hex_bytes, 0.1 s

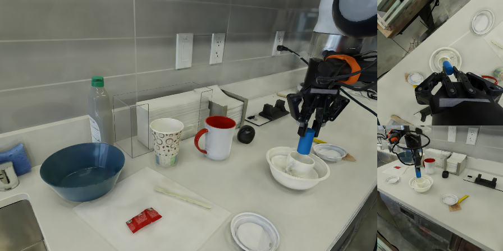R 300 245 508, 2 100 -2, -100 2 -8, 29. Camera 396, 3 44 90, 100 -6 0

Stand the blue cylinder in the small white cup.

8007DE8098077F5800FF6
